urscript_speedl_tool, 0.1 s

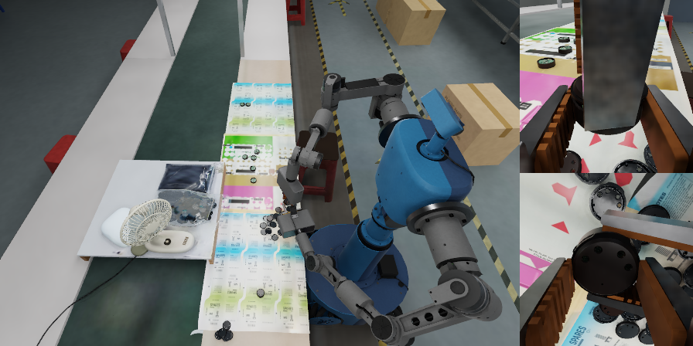R 114 1036 681, -4 100 -2, 44 0 -90, 28. L 119 1055 675, -25 12 96, 97 -1 25, 29. Camera 1124, 0 78 63, 100 0 0

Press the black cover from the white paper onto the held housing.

speedl(in_tool([-0.001, 0.000, 0.019, 0.00, 0.00, 0.00]), a=5) # right
rq_move(158) # right
speedl(in_tool([0.000, 0.000, 0.000, 0.00, 0.00, 0.00]), a=5) # left
rq_move(182) # left
